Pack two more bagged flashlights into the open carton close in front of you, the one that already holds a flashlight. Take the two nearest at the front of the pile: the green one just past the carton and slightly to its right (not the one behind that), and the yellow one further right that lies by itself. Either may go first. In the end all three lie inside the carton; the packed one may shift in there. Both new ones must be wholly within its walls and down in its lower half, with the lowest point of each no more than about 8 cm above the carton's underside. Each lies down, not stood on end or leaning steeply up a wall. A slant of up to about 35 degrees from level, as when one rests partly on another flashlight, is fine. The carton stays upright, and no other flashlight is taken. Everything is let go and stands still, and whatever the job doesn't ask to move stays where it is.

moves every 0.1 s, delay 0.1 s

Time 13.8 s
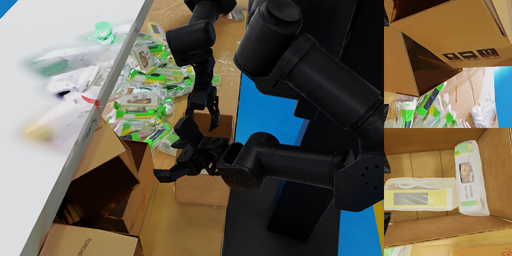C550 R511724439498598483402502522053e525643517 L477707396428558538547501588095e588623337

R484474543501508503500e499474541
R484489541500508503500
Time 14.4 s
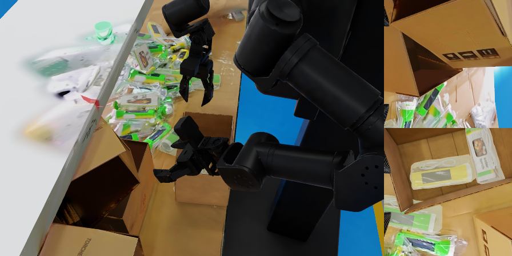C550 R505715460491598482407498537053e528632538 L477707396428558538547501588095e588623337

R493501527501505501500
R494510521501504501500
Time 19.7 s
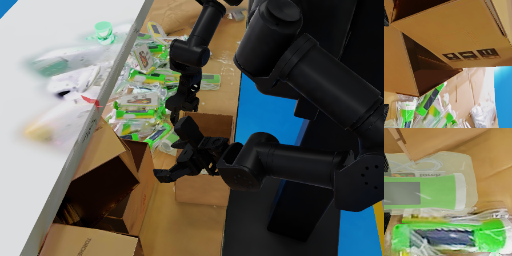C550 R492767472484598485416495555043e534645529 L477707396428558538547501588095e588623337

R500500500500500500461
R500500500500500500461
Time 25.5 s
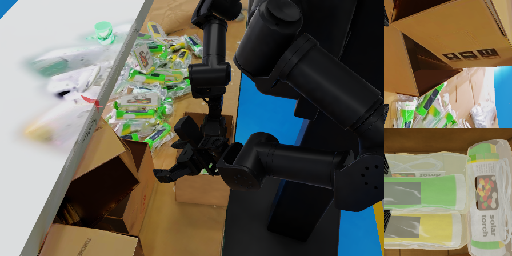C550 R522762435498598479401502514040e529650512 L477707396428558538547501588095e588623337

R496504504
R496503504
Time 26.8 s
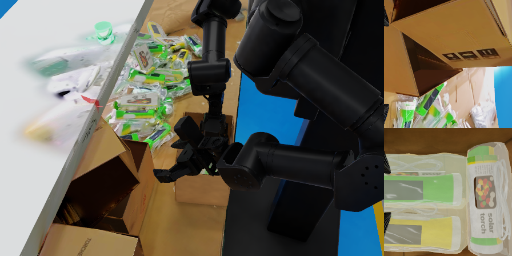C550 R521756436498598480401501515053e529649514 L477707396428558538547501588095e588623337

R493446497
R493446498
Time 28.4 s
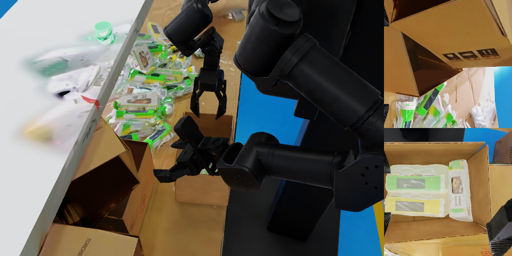C550 R516709436497598480401500515053e517634517 L477707396428558538547501588095e588623337

hold
hold
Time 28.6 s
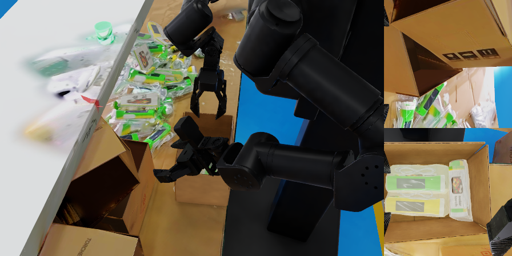C550 R516709436497598480401500515053e517634517 L477707396428558538547501588095e588623337

hold
hold
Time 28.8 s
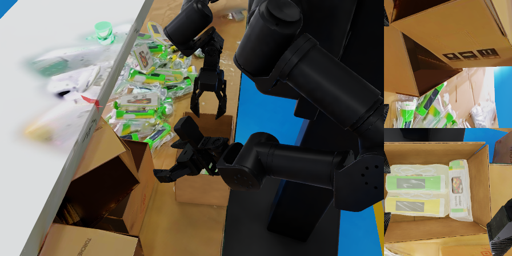C550 R516709436497598480401500515053e517634517 L477707396428558538547501588095e588623337

hold
hold
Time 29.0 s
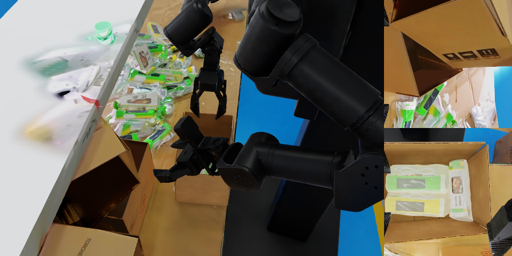C550 R516709436497598480401500515053e517634517 L477707396428558538547501588095e588623337

hold
hold
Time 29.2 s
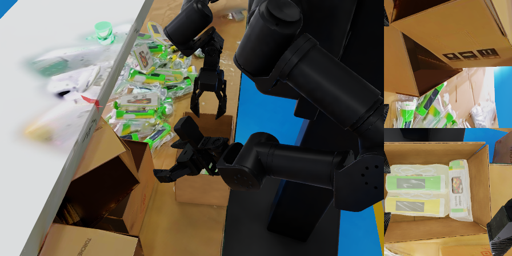C550 R516709436497598480401500515053e517634517 L477707396428558538547501588095e588623337

done
